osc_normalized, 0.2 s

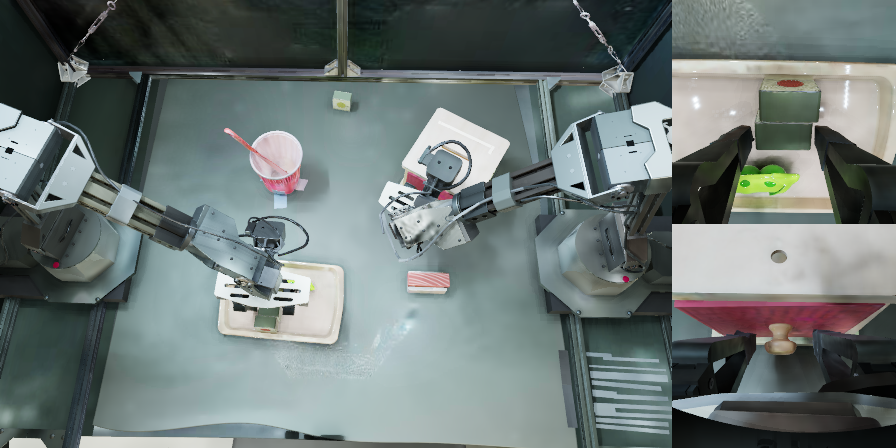R 107 -176 46, 58 -32 -75, -49 -87 -1, 45. L -99 115 33, 1 0 -100, 5 100 0, 44. Camera -317 -21 955, 38 2 -92, 3 -100 -1

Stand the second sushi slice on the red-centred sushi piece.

[0.000, 0.000, 0.000, 0.000, 0.000, 0.000, -0.51, 0.000, 0.000, 0.000, -0.003, 0.003, 0.001, 1.00]
